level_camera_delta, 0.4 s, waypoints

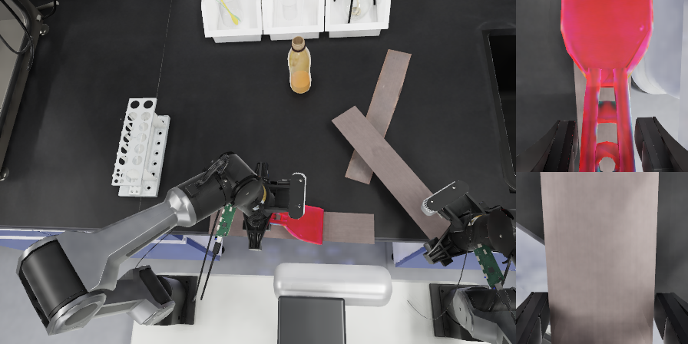R 263 773 140, -10 98 15, 84 1 54, 64. L -84 730 186, 11 99 0, -10 1 -100, 35. Camera 834, -13 93 35, 99 14 0

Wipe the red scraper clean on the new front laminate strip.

R500500500500500500460 L495522501501497508465
